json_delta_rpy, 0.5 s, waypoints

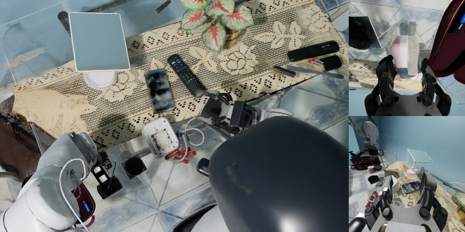R 414 -123 199, 67 73 16, 70 -68 22, 73. L 440 247 36, 1 -3 -100, -8 100 -3, 66. Camera 116 134 1200, 29 -16 -94, -49 -87 0

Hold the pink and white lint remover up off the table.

{"right": {"rotation": {"roll": 0.0, "pitch": 0.0, "yaw": -0.1}, "grip": 0.62}, "left": {"position": {"x": 0.6, "y": -1.6, "z": 0.1}, "rotation": {"roll": -0.5, "pitch": 0.0, "yaw": -0.4}, "grip": 0.12}}
